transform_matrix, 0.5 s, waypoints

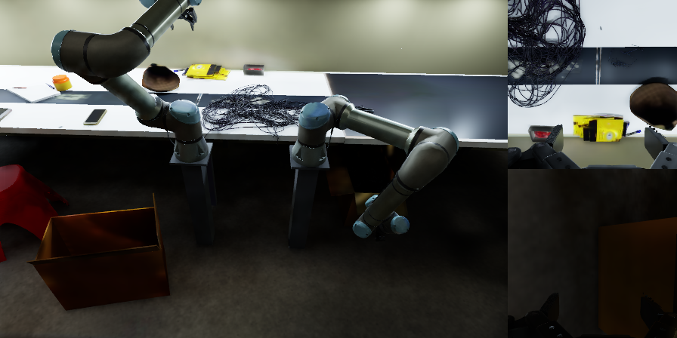R -3 -660 167, 61 0 -79, 79 0 61, 87. L 372 322 1044, 50 -1 -87, 0 100 -1, 87. Camera -1049 -74 1419, 77 4 -64, 5 -100 0
right matrix: 0.003 0.794 0.608 -0.003 1.000 -0.002 -0.002 -0.660 0.000 0.608 -0.794 0.167; gripper: 0.087
left matrix: -0.866 0.004 0.501 0.372 0.000 1.000 -0.008 0.322 -0.501 -0.007 -0.866 1.044; gripper: 0.087

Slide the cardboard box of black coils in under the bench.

right matrix: 0.004 0.788 0.616 0.011 1.000 -0.003 -0.002 -0.659 0.001 0.616 -0.788 0.169; gripper: 0.088
